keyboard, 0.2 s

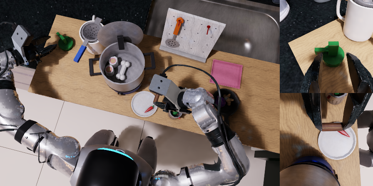R 57 760 177, -60 77 22, -33 2 -95, 31. L -305 759 375, 70 35 62, 67 -1 -75, 36. Camera 848, 0 97 25, 100 0 0

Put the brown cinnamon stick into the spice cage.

R> d21 r11 s13 q6 l1 x31
